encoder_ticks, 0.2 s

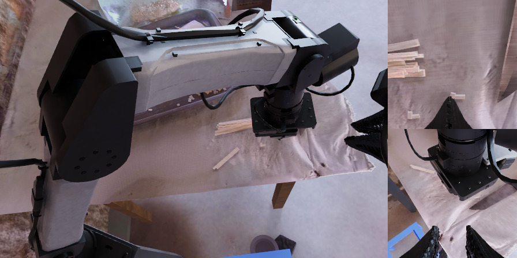R joints 19 84 57 -30 -43 -47, 291 -90 145, 16 76 -63, 98 -21 -1, 25. L joints -42 129 102 -61 1 -62, 327 16 16, 1 -3 -100, 34 -94 3, 0. Camera 75 2 536, 36 31 -88, 35 -92 -18
2261,3009,2694,1704,1561,1517,25,1574,3521,3212,1351,2060,1345,0

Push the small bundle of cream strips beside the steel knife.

2261,3009,2694,1704,1561,1517,26,1575,3509,3257,1303,2060,1344,35
